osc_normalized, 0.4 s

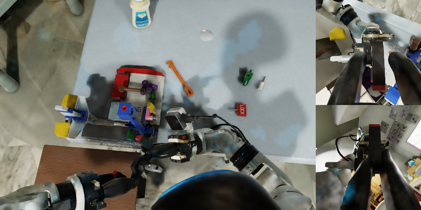R 193 20 153, -1 84 54, 39 50 -77, 12. L 159 81 173, 1 -83 -56, 42 51 -75, 25. Camera 111 33 661, 33 -11 -94, -32 -95 0

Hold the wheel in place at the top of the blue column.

[0.000, 0.000, 0.000, 0.000, 0.000, 0.000, 1.00, 0.003, -0.059, -0.042, -0.001, 0.002, 0.003, 0.34]
